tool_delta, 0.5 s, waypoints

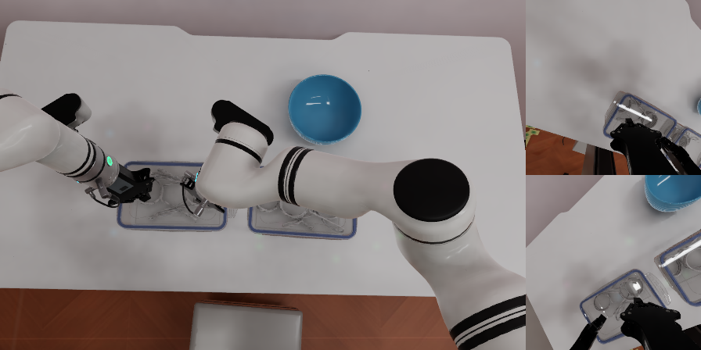R -90 768 155, -23 97 6, 83 22 -51, 0. L -195 768 159, 22 97 -6, 86 -17 49, 0. Camera 846, 3 97 25, 100 -3 0

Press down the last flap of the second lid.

R519528473492503467500
